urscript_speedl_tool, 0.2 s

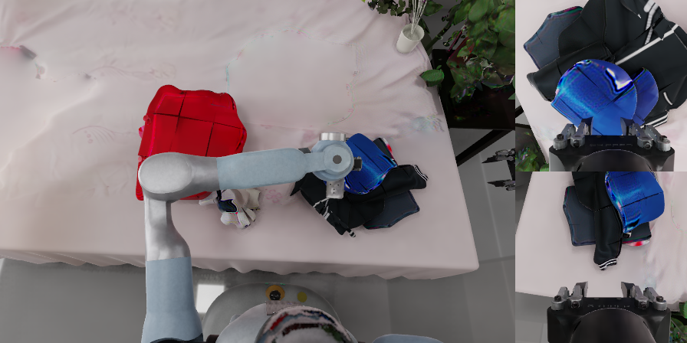R 578 787 294, -6 96 26, -23 -27 94, 49. L 275 936 375, 39 87 31, -92 34 19, 40. Camera 1127, 0 94 35, 100 0 0

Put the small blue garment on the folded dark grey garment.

speedl(in_tool([0.000, 0.000, 0.000, 0.00, 0.00, 0.00]), a=5) # right
rq_move(131) # right
speedl(in_tool([-0.015, 0.041, -0.225, 0.02, -0.02, 0.00]), a=5) # left
rq_move(146) # left
